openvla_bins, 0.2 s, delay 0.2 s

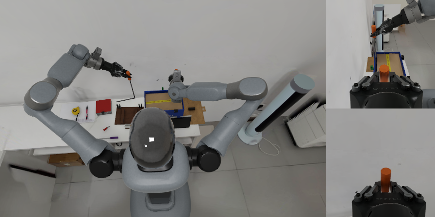R 86 -230 1163, 6 -48 88, 100 6 -3, 21. L -204 -204 1073, 80 26 54, 5 87 -50, 21. Camera 1323, 0 -50 -87

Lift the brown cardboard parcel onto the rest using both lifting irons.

128 136 143 128 128 128 0 128 128 128 128 128 128 0
